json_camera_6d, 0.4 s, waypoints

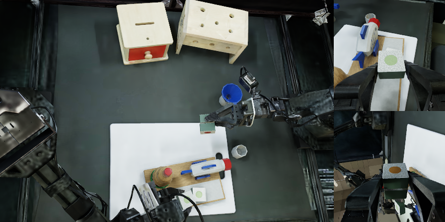R 111 23 773, -99 10 10, 12 26 96, 36. L 44 229 750, 77 -14 63, 37 90 -24, 36. Camera 863, 17 -32 -93
{"right": {"position": [0.111, 0.023, 0.773], "rotation": [-0.072, -0.959, 0.274, 0.124, 0.264, 0.957], "gripper": 0.036}, "left": {"position": [0.044, 0.229, 0.750], "rotation": [0.528, -0.413, -0.743, 0.365, 0.899, -0.240], "gripper": 0.036}}

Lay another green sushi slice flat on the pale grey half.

{"right": {"position": [0.111, 0.023, 0.773], "rotation": [-0.075, -0.959, 0.272, 0.116, 0.263, 0.958], "gripper": 0.025}, "left": {"position": [0.037, 0.232, 0.781], "rotation": [0.557, -0.427, -0.712, 0.372, 0.895, -0.245], "gripper": 0.025}}
